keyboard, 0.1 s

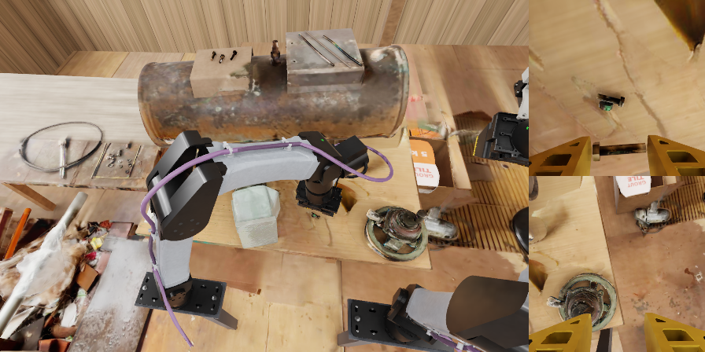R 375 397 294, 16 90 41, 94 -1 -34, 29. L 91 626 316, 9 99 8, 91 -5 -41, 32. Camera 694, -6 83 55, 100 7 0

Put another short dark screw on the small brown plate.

R> x1 L> f1 s1 x4
